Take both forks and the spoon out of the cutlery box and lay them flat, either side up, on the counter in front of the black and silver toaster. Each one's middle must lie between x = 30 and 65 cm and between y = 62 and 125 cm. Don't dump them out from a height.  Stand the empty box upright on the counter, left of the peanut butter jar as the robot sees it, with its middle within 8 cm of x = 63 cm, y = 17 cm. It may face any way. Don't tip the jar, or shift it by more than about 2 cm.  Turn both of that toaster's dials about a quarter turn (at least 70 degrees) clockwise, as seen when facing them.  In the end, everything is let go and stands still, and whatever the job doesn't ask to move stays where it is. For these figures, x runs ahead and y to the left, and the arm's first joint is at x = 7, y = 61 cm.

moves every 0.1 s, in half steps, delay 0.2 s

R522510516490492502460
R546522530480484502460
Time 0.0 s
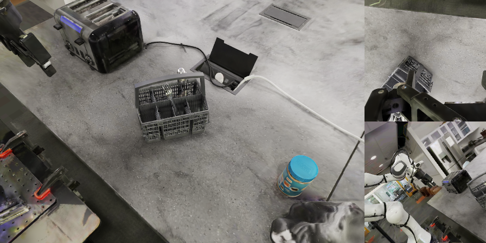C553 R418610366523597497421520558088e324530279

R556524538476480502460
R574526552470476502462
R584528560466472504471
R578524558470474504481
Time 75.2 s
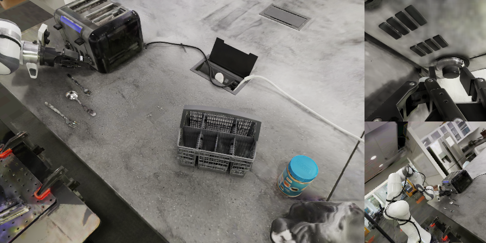C553 R404680459589539522545419462038e358552383

R498496498
R498496498
R498496498
R498496498
R498496498
R498496498
R498496498
R498496498
R498496498
R498496496
R500496496
R500498496
R500498496
R500498496
hold
R500500498498500500462
R500500498500500500462
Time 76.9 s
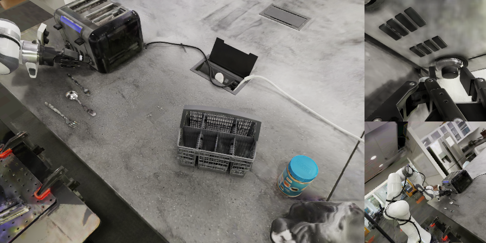C553 R404679459589539523545419462038e358552383

R500500498500502500464
R500500500500502500474
R500500500500502500479
R500500500500502500479
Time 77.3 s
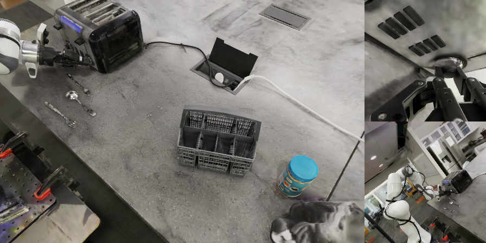C553 R404679459589539523545419462021e358551383

R500502500512496508479
R500502502526490514490
R500502502538486520490
R498502502544482524490
R498502502546484528490
R498502502548488530490
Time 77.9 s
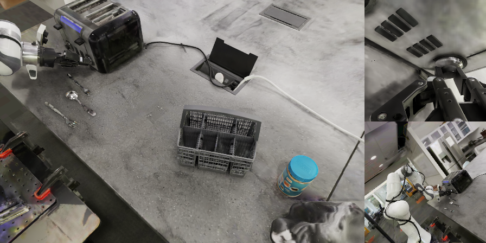C553 R404679459586540530550426456021e359549381

R498502502548492532490
R498502502548494534490
R498502502546496534490
R498500502546498536490
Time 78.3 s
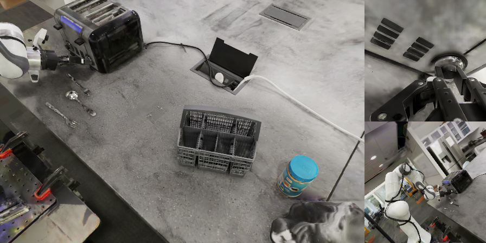C553 R404680460577543546563446444021e362545378

R498500502546500536490
R498500502546500538490
R498500502546502538490
R498498500546504540490
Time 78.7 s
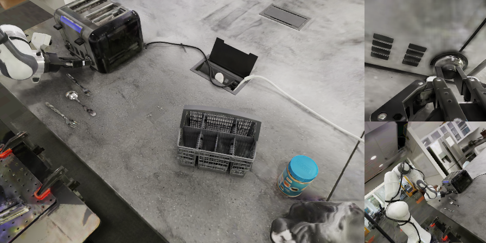C553 R403680460570544557571470436022e365543376

R498498500546504540490
R498498500544506540490
R498498500544506542490
R500498500544506542490
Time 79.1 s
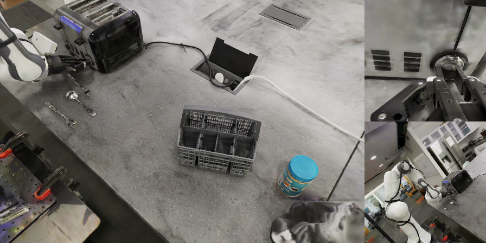C553 R403680461563543564574492433022e367542374

R500498500546506542490
R500498500546508540490
R500498500546508540490
R500496498546508540490
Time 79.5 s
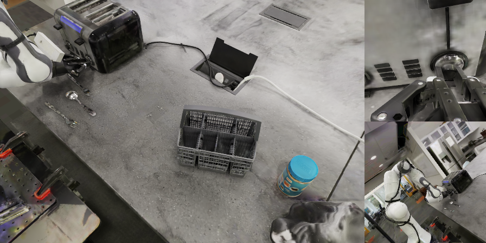C553 R402680461555542573571522434022e371542373

R500496498546508542490
R502496498546508542490
R502498498534508532490e508508506
R502498496522506520490e500506506
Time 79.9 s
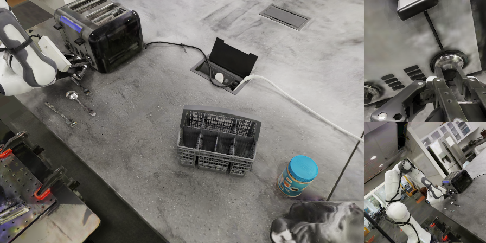C553 R402680461550537578565544438022e374543373

R502498496514504512490
R504498496512504508490
R504498496510502508490
R504498496510502506490
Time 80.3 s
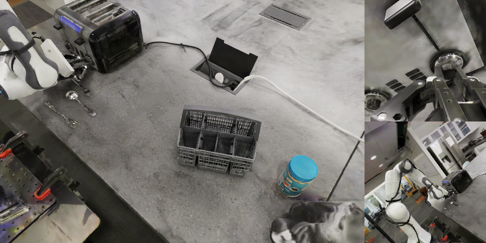C553 R402680461548535580560554441022e375543373

R504498496508502504490
R504498496
R504498496
R504498496
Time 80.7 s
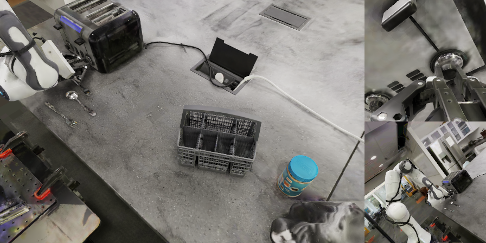C553 R402679461548533581558558442022e375544374

R504498496
R502498494502502500519
R502498494502502500519
R500498492502502500519
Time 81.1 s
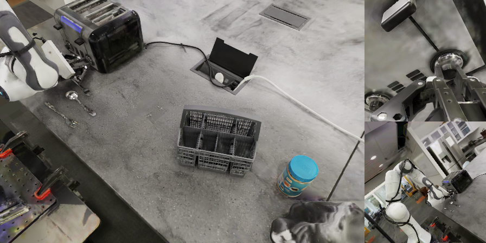C553 R402679461548533581558558442022e375544374

R498498492502500500512
R490498488e476494502
R482496484e468490502
R456488486488500492500
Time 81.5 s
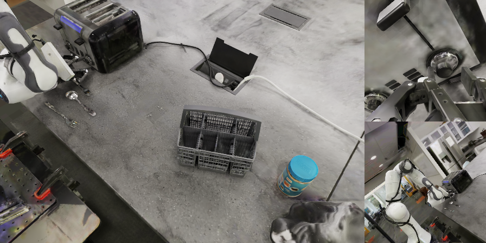C553 R402680459548533581557558442041e373543374

R436478488474500482500
R438476496462500472500
R444476506454498468500
R454480514450498468500
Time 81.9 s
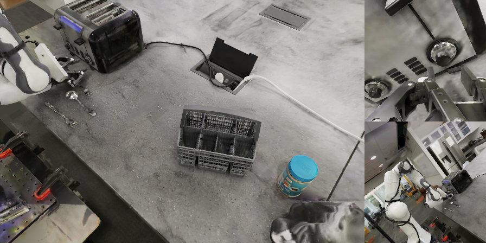C553 R397680457550535579560552439041e369542374

R462486520450498468500
R462490530448498468500
R460496536448498470500
R454500542448498470500
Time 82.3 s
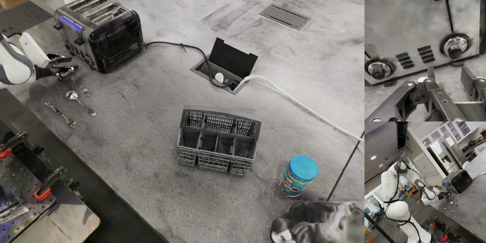C553 R390676456559543569566523429041e361538371

R450504548448496472500
R448510550448496472500
R450516550448496472500
R454524548446496472500
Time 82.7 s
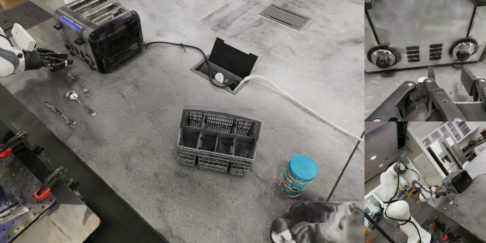C553 R385674460567547557567495426041e357538371

R460526546448498472500
R464526546448498470500
R464526546448498470500
R464526548448498470500
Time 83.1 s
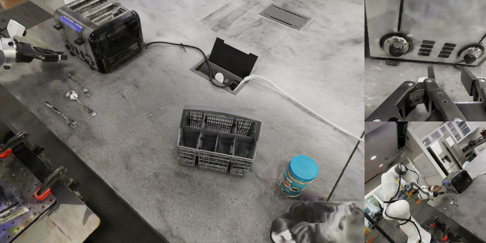C553 R381674463573549547565470430041e353540374

R462528548448498470500
R462528548450498472500
R464528544454500476500
R468528540460500480500
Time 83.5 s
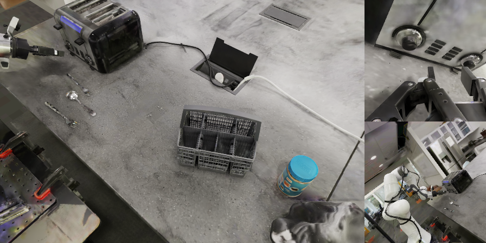C553 R377674467582545535557442442041e349547379

R476526534472500490500
R478526532474502492500
R478524530474502492500
R476520530472502490500
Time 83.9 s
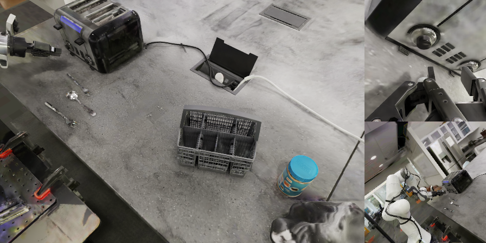C553 R375675469586541530551430450041e346552383

R472522530472502488500
R472522526476502492500
R476524522482502496500
R482522518488502500500
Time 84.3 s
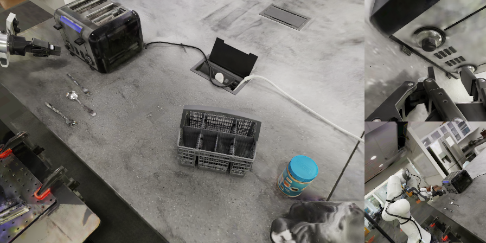C553 R373675471589537525545421458041e344557385

R486520516490502504500
R488518514492502504500
R488516514492502504500
R490514512494502504500
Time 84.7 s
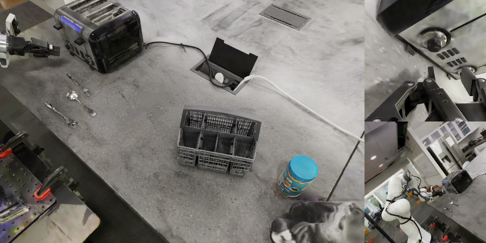C553 R372676472590537524544419460041e343559387

R492512510
R498508506
R502504502
hold
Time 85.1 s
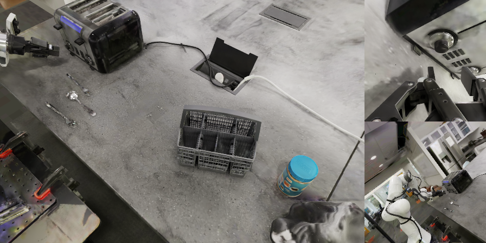C553 R371678474589539522545419462041e343561387

hold
hold
R498496498
R498496498
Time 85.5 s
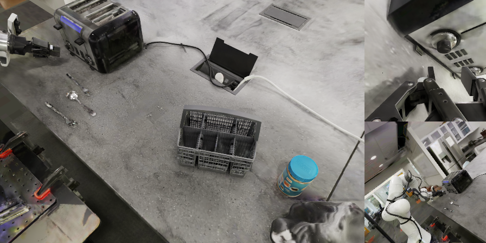C553 R371679474589539522545419462041e343562388

hold
hold
hold
hold
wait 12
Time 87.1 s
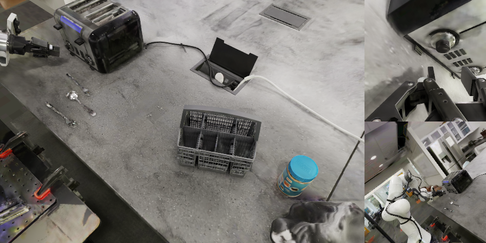C553 R371678474589539522545419462041e343561388

hold
R510502514
R518504524
R524506532
R524508538
R520512540
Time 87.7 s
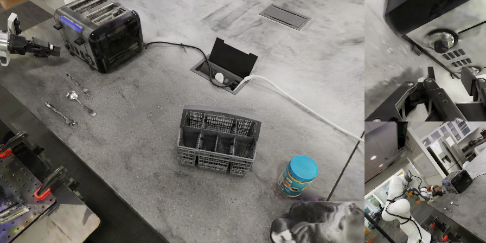C553 R373678474590538521544419461041e343561388

R516516542
R514520542
R512524542
R512526542
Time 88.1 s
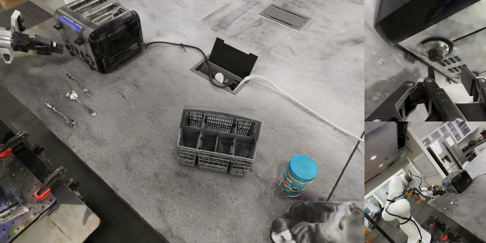C553 R375676476590538520543419460041e344561388

R512526540
R508524536
R504524532
R502522528
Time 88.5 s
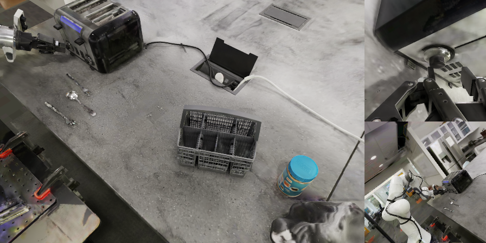C553 R377676478590538520543419460041e345562388

R500522528
R500522526
R500522526
R502520522
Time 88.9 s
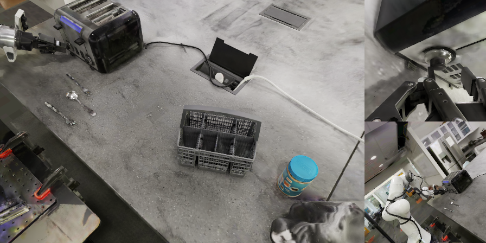C553 R377677479590538521543419460041e345563389

R504514516
R502508508
hold
hold
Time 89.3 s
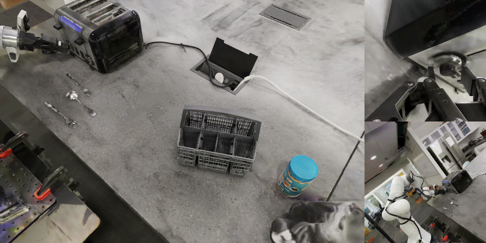C553 R377679481589539522545419462041e346566390

R498496498
R498496498
R498496498
R498496498
R498496498
R498496498
R498496498
R498496498
R498496498
R498496498
R500496496
R500496496
R500498496
R500498496
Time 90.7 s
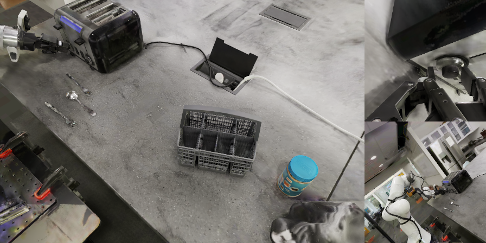C553 R377680482589539522545419462041e346566390

R500500494
R502500494
R502500494498502500460
R502498496500502500460
R502498498500502500462
R502498498500502500472
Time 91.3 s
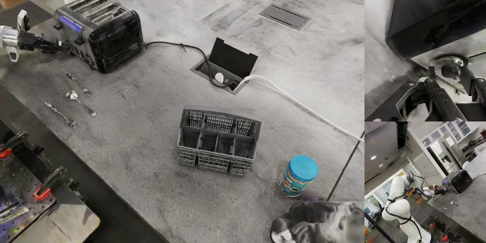C553 R377679482589539522545419462034e346566390

R500502498500502500479
R500502498500502500479
R500502500512496508479
R500502500526490514490
R500504500538486520490
R498504502544482524490
